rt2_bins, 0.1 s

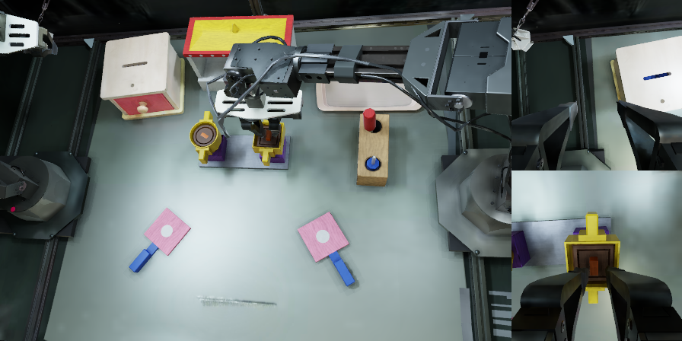R 104 -54 114, -1 -3 -100, -7 -100 3, 16. L 235 386 231, 43 -4 -90, -9 -100 0, 44. Camera -241 -192 854, 33 20 -92, 7 -98 -18

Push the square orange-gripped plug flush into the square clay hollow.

0 128 128 128 128 128 128 208 128 128 128 128 128 128 80
